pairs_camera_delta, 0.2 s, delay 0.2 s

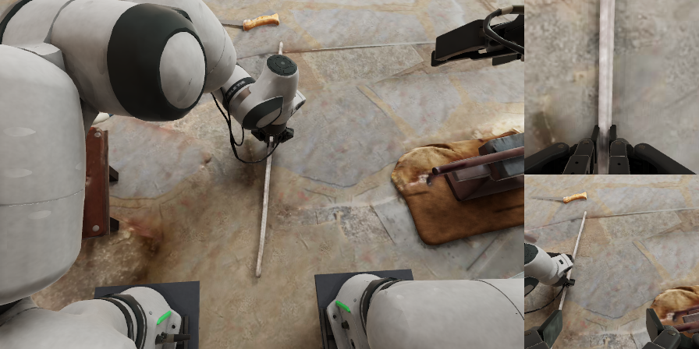R 289 -166 407, -6 -13 99, 100 -3 6, 89. L 29 -103 939, -4 39 92, 100 10 0, 14. Camera 861, 3 -36 -93

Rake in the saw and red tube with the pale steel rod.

L: position x=+36 y=-78 z=+29 rotation rx=-0.7 ry=+3.0 rz=+7.2 grip=-14
